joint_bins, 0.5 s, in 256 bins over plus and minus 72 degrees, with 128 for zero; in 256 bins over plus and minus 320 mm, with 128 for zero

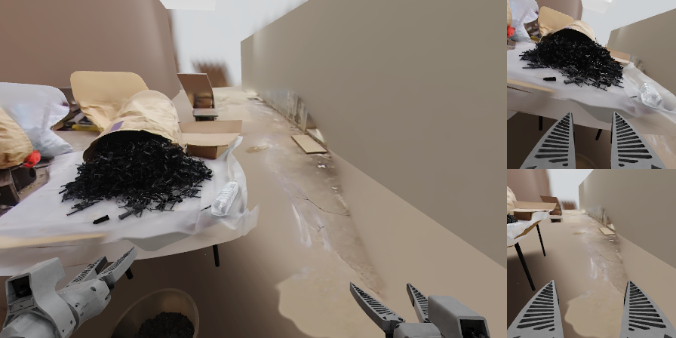R joints -129 3 9 -163 6 -18 5, 329 -268 25, 92 -2 -39, -1 -100 1, 119. L joints 109 -7 -33 -162 -38 35 -4, 380 366 64, 94 9 -33, 18 -96 23, 68. Base. Camera 32 21 490, 89 1 -46, 1 -100 -1

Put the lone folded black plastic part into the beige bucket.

128 128 128 128 128 128 128 253 72 142 122 141 107 175 184 144 128 128 128
